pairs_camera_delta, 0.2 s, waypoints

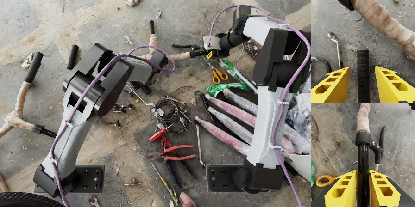R 242 -233 808, -45 11 89, -9 -99 8, 22. L -80 -114 813, -30 -11 95, 78 -60 18, 49. Camera 799, 0 -26 -97

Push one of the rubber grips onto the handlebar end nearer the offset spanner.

R: position x=+0 y=-1 z=+0 rotation rx=+0.1 ry=-0.3 rz=-0.4 grip=-22 | L: position x=+2 y=+1 z=+12 rotation rx=+0.9 ry=+0.5 rz=-0.4 grip=+1
